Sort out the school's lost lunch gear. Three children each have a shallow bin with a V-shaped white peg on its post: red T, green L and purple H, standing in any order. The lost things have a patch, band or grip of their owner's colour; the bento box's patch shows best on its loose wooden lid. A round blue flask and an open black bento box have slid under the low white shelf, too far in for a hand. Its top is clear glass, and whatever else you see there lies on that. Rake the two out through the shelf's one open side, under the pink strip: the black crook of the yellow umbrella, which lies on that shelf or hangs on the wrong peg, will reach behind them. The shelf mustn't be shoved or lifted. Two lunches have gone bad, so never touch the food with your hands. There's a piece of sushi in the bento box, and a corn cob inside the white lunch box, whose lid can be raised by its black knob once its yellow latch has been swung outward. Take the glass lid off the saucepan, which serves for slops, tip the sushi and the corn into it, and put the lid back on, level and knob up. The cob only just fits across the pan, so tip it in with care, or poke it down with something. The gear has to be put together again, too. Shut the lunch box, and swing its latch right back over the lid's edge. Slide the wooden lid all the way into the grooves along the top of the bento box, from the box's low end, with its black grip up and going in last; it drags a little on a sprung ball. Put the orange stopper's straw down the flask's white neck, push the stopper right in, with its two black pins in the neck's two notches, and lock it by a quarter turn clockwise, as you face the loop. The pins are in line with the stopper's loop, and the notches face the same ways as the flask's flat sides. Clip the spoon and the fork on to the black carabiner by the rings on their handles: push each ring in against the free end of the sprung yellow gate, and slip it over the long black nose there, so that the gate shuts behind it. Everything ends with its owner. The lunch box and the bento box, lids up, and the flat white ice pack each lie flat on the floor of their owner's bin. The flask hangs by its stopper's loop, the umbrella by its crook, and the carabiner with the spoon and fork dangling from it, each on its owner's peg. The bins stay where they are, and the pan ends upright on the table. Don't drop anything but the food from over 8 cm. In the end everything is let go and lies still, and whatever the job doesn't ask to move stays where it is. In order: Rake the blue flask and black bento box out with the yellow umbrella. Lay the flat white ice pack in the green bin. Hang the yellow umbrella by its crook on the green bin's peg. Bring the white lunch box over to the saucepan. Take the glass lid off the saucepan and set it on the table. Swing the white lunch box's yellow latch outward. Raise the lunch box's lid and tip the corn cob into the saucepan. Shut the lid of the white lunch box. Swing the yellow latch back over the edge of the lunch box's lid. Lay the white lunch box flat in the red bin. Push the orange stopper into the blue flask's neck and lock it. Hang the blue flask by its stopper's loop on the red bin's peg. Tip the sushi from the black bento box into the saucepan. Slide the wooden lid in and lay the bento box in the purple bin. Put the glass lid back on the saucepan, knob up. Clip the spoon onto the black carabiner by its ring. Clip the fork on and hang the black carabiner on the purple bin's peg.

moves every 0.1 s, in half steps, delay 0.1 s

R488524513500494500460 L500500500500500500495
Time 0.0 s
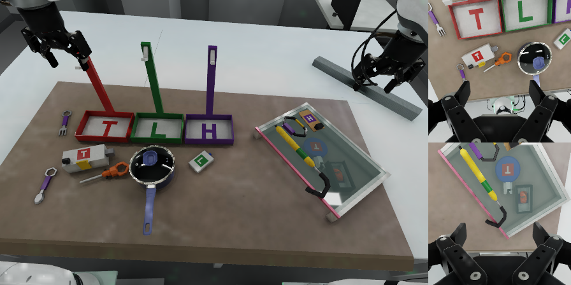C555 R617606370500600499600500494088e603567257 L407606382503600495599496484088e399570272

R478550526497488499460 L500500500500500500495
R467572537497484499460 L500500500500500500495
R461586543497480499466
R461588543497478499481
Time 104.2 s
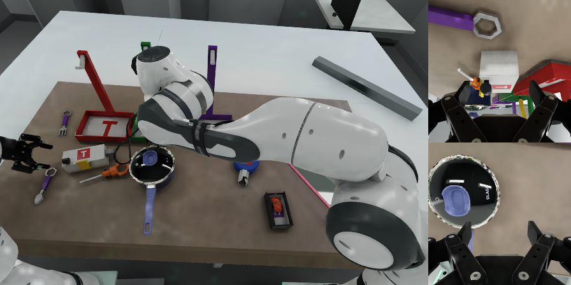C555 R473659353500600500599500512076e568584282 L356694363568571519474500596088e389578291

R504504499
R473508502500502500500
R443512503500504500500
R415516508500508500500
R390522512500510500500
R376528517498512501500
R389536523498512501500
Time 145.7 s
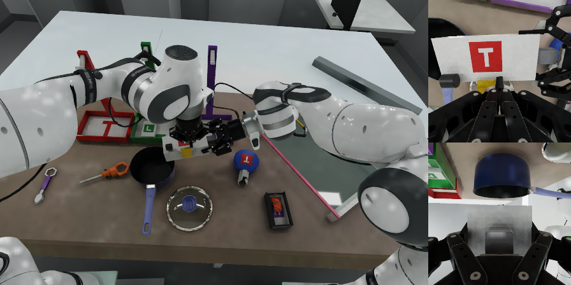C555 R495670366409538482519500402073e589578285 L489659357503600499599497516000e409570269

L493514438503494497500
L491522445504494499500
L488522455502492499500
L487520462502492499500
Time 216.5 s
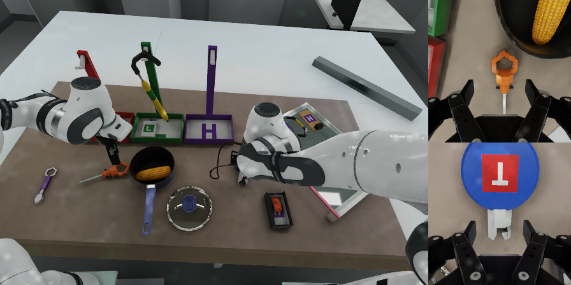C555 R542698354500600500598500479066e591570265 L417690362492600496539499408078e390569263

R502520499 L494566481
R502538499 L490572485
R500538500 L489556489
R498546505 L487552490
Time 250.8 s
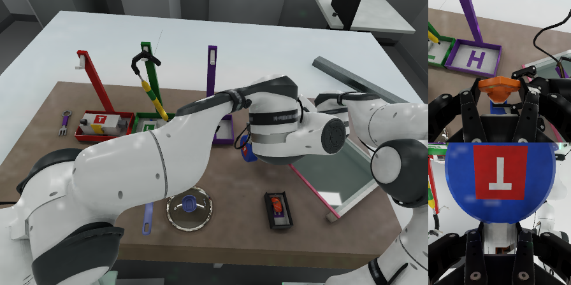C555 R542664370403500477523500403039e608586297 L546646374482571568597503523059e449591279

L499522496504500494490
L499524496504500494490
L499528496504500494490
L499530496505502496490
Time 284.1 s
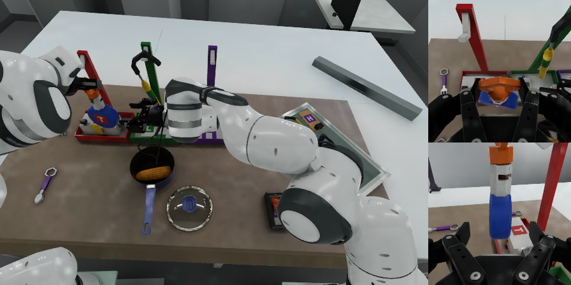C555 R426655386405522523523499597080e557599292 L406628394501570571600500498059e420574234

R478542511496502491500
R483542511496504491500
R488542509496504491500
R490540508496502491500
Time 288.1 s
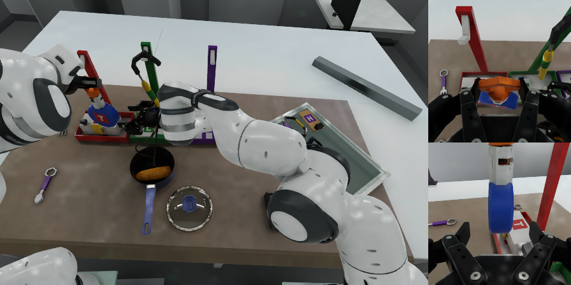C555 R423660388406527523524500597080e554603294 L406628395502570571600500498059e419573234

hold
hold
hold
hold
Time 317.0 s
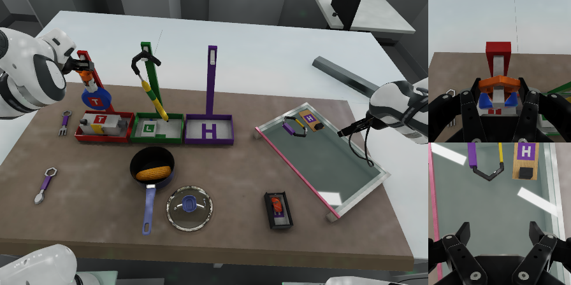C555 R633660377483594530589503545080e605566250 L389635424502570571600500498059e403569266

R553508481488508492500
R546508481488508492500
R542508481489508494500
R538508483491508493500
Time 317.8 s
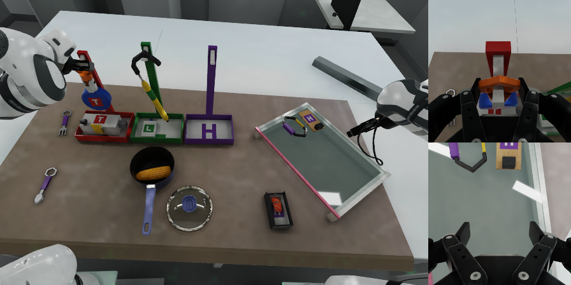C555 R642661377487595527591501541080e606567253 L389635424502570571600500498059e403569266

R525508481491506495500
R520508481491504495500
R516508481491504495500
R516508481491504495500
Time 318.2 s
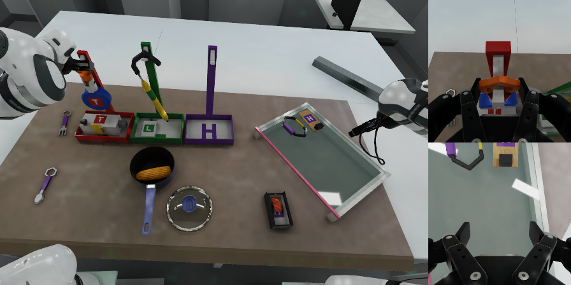C555 R644661377487596527591501541080e607567254 L389635424502570571600500498059e403569266

R516508481491504495500
R513506484494504496500
R509504490
R504502494
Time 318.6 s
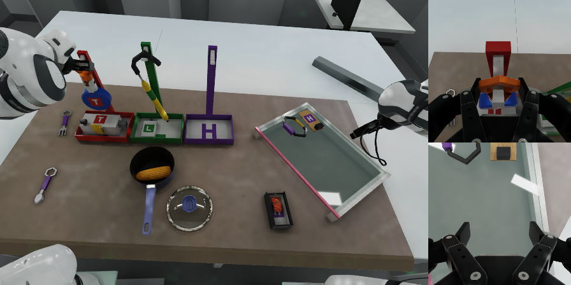C555 R645661376490597524592500539080e607567254 L389635424502570571600500498059e403569266

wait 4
L500504500
L500508500
L499510498
L499512498
L497512499
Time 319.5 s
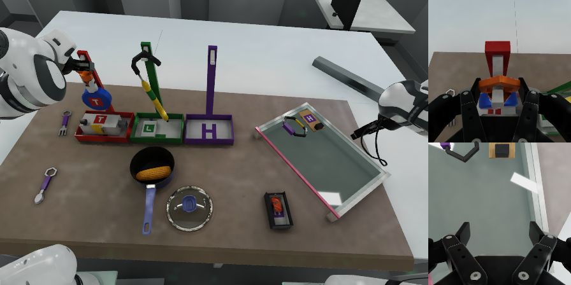C555 R646662375490597523592500539080e607567254 L389635424502570571600500498059e403569266

L497510499
L497508499
L497508499
L497508499
L497508499
L499506498
L499506498
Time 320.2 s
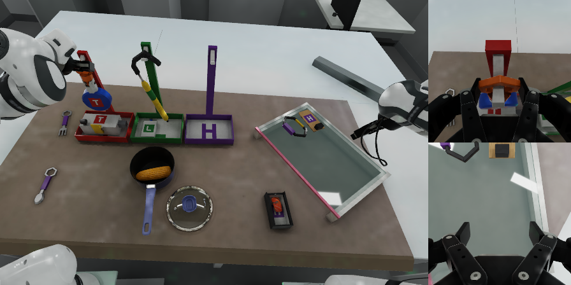C555 R646662375490597523592500539080e607567254 L389636424502571571600500498059e403569267

L501506497
L501506497
L501506497
L501506497
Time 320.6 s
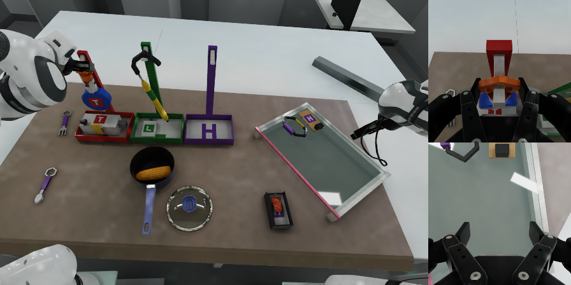C555 R646662375490597523592500539080e607567254 L389636424501570571600500498059e403569267

L501504497
L503504497
L503504497
L503504497
L503504497
L503504497
L503504497
L502502499500500500529
L500500500500500500529
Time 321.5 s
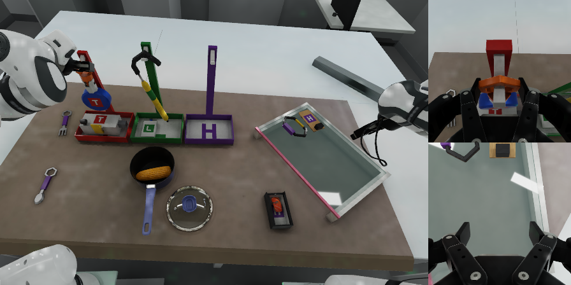C555 R646662375490597523592500539080e607567254 L389636424501570571600500498059e403569267

L500500500500500500529
L500498500500500500523
L496486474502500499511
L494478447
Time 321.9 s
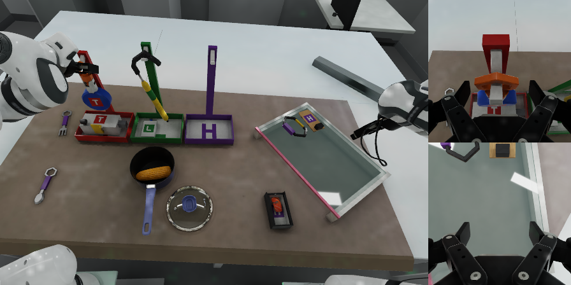C555 R646662375490597523592500539080e607567254 L390637423502571571600500497088e403569266

L493476438
L492470415
L493464397
L495468407
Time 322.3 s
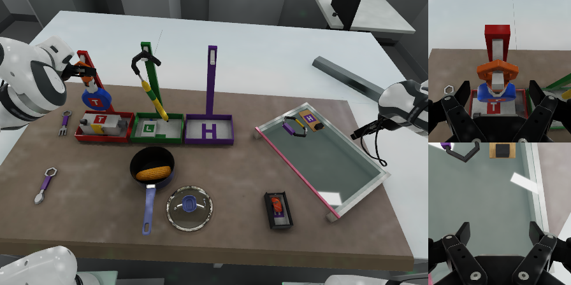C555 R646662375490597523592500539080e607567253 L389637418503570571600499497088e405569261

L504468403495498504500
L515472403493500503500
L541476415483502505500
L562476423474504506500
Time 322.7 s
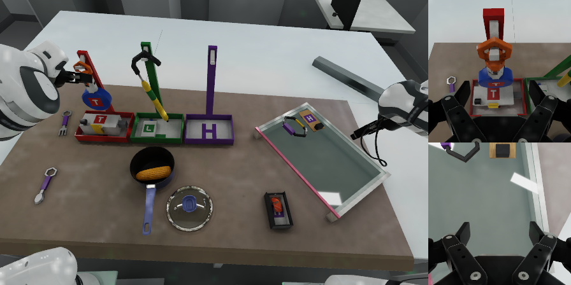C555 R646662375490597523592500539080e607567253 L391635406503572569600500495088e410569251

L550480443479502506500
L554480457473500509500
L554482468470500510500
L553482477468500511500
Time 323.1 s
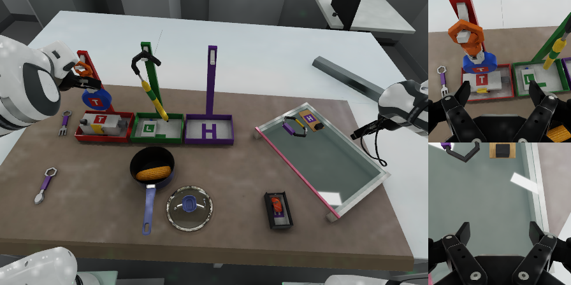C555 R646662375490597523592500539080e607567253 L402634398507580560599500489088e414570244

L562478482468500511500
L564478483467500513500
L559480487468500513500
L561480491466500512500e488494550
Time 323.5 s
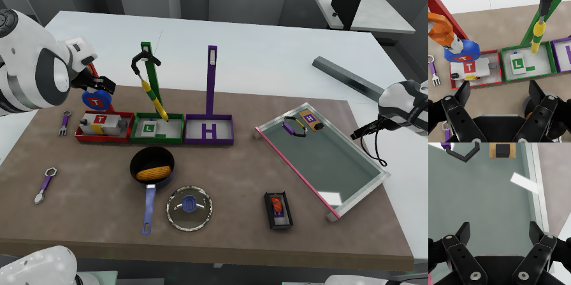C555 R646662375490597523592500539080e607567253 L415634393506589545599501484088e416571244

L562484494464502512500e477490565
L556486501465500510500
L566486504465502510500
L572486503464502508500
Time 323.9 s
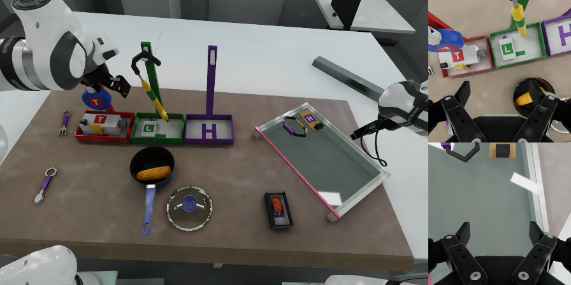C555 R646662375490597523592500539080e607567253 L426633388504596529598503478088e416570249

L566486504467500509500
L568482503467500509500
L570482502467500509500
L568482503468500511500
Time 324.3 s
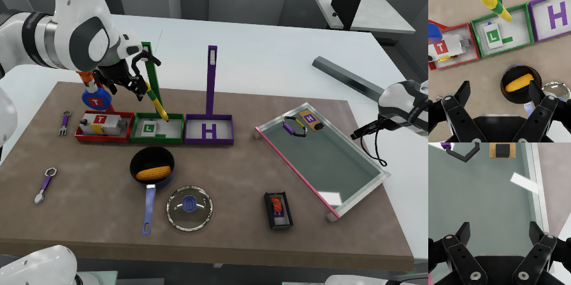C555 R646662375490597523592500539080e607567253 L439633385502599512596502472088e412570260

L571484500471498509500
L573488499473496509500
L574492496475496508500
L551490503483494507500
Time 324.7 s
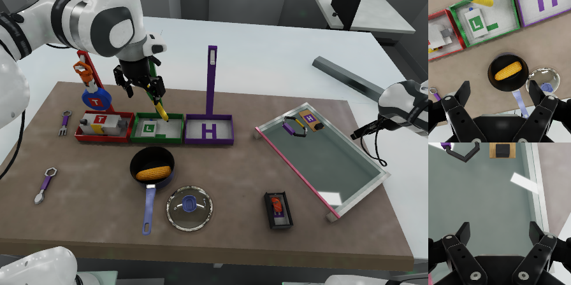C555 R646662375490597523592500539080e607567253 L453634381498600496595501468088e407571273

L549494500489492504500
L547500494493488505500
L552502484496488506500
L539498489499488509500
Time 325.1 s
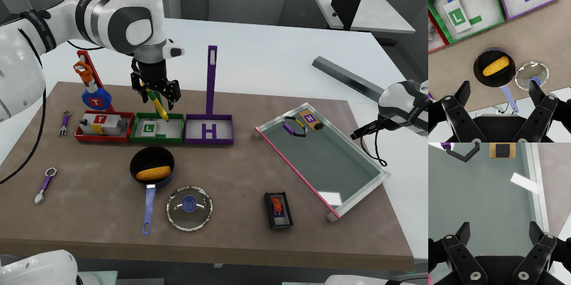C555 R646662375490597523592500539080e607567253 L464636377499599488594497466088e405574282

L539502484504486509500
L538506483507484508500
L544516476509482507500
L532516483509484507500
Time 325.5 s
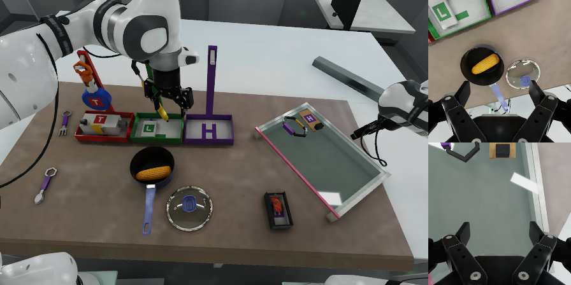C555 R646662375490597523592500539080e607567253 L474638372499599486594497467088e406574283

L534522478511484506500
L537522474514482507500
L545524467516480507500
L530516473516482507500
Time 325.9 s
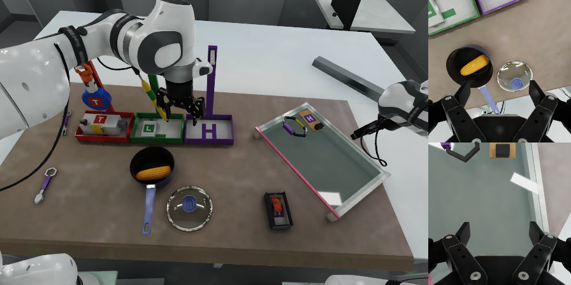C555 R646662375490597523592500539080e607567253 L483643367499599487595497469088e408574282

L529516471516482507500
L531516470516480507500
L542520464517480506500
L530514473515482505500
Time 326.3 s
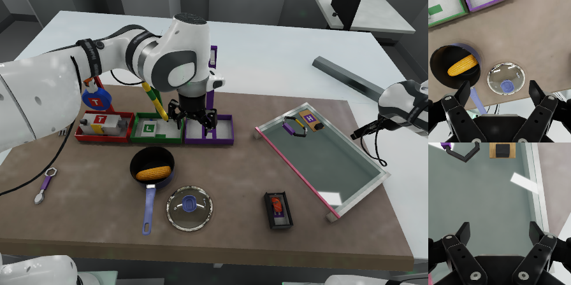C555 R646662375490597523592500539080e607567253 L492648360499600491596498472088e410573280

L532516472516482507500
L533516474517480506500
L542520470519480505500
L529516480517482506500
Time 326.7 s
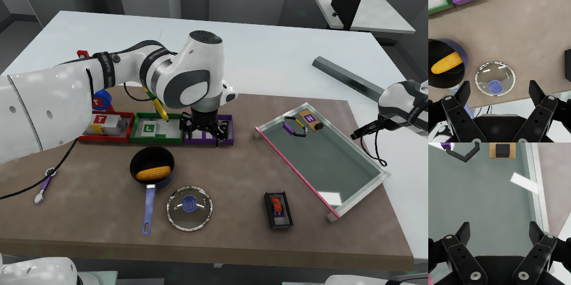C555 R646662375490597523592500539080e607567253 L501652353501600493597498476088e411573279

L529518482518484508500
L533518485520484507500
L545522482520482507500
L536518488517484504500
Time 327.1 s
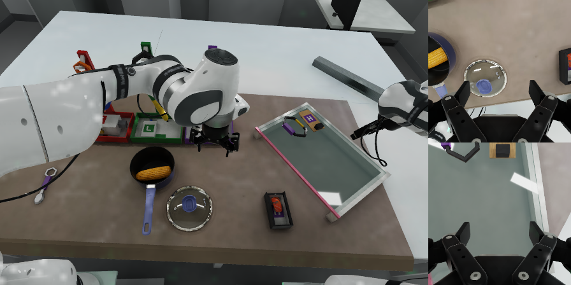C555 R646662375490597523592500539080e607567253 L509656346500600497598499479088e413573278

L544522487516484502500e513506512
L551526488515484500500
L561530484516484502500
L548524491513486501500
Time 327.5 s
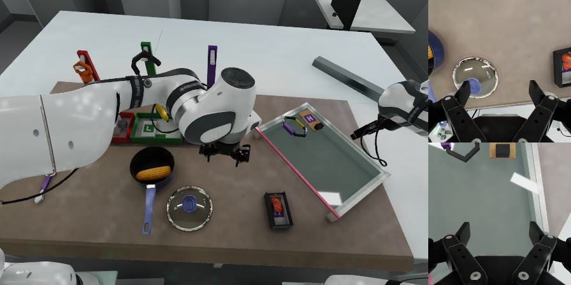C555 R646662375490597523592500539080e607567253 L517660339499600502598501482088e415574278

L552526490513486499500
L556526495513484499500
L564528492514482499500
L554520496513484499500
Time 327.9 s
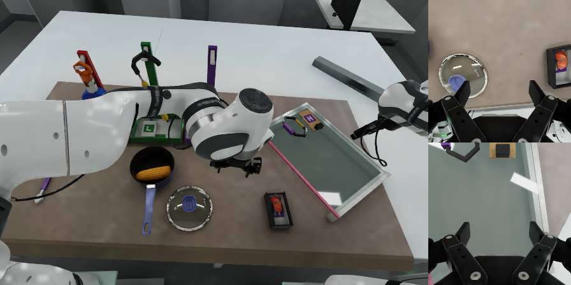C555 R646662375490597523592500539080e607567253 L525665333499600505599502485088e418575281

L561518495512484497500
L566514497514484497500
L575516494516482496500
L563510501514484497500
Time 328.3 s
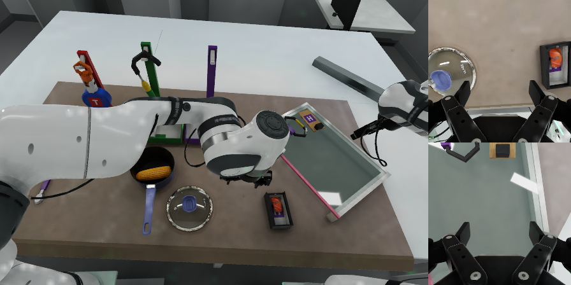C555 R646662375490597523592500539080e607567253 L533670326498600509599503488088e422578285

L568514498512484497500
L572514501512484497500
L579518498514482497500
L566512504512484497500
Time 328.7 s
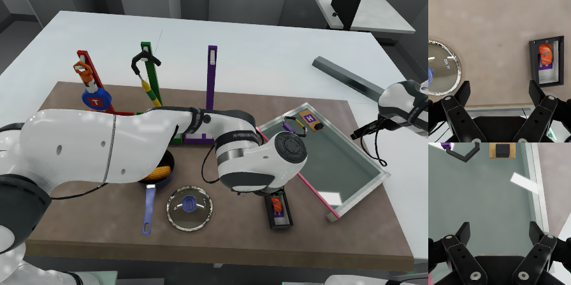C555 R646662375490597523592500539080e607567253 L542675319499599512599502490088e428582288

L567512501512482497500
L569512500514482497500
L577514499514480497500
L563508507514482497500
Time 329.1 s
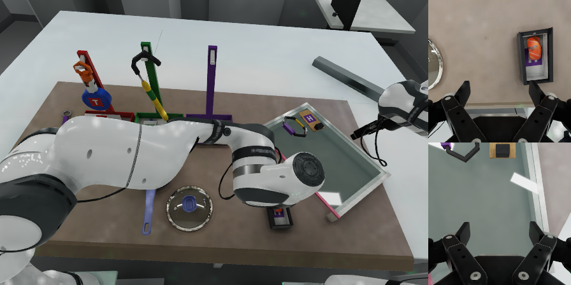C555 R646662375490597523592500539080e607567253 L551680313499599515600502493088e435587290

L566510504514482497500
L569510507514482497500
L571508506514480497500
L565504511514482497500
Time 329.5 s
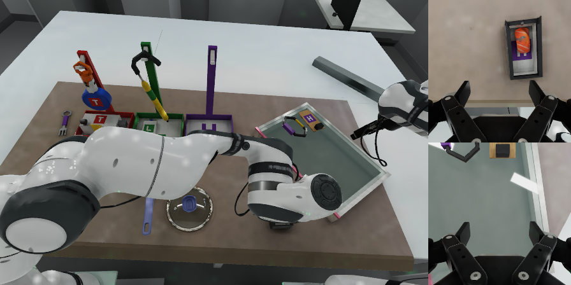C555 R646662375490597523592500539080e607567253 L559684306499598518600502495088e442592290

L558502516512482497500
L550500523512482497500
L544496530511482496500
L541492533511482496500
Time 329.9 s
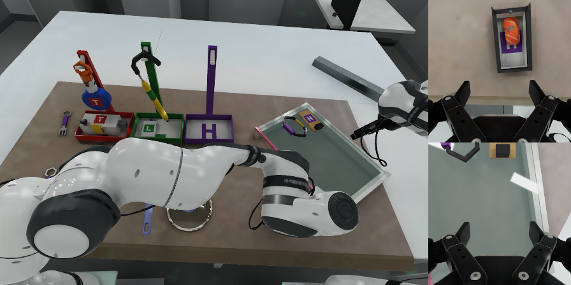C555 R646662375490597523592500539080e607567253 L566688301498598520600502497088e449597289

L536488535511484496500
L532486537511484496500
L529486536511484496500
L527486536511484496500
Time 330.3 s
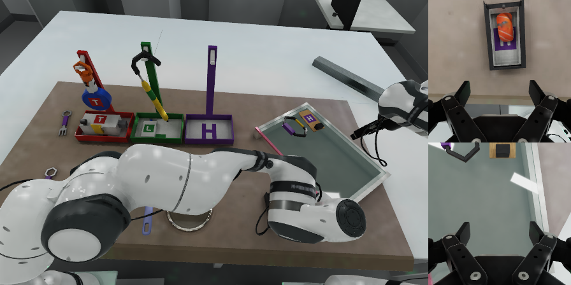C555 R646662375490597523592500539080e607567253 L569690299498598521600502498088e453600288

L527486536511484496500
L524484538511484496500
L519482542511484496500
L516480545511484496500
